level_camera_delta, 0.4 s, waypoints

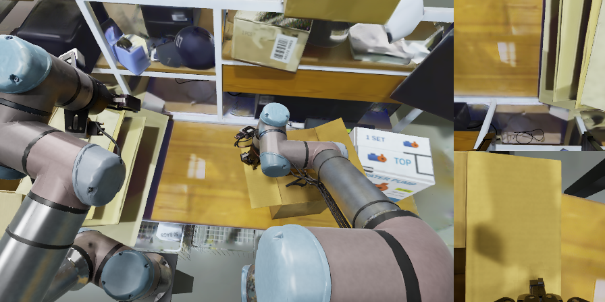R 113 852 413, -8 100 -1, -99 -8 -13, 0. L -270 506 408, 5 88 48, -100 2 8, 87. Camera 1090, 1 87 49, 100 -1 0

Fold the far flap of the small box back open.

R633493518552503500499
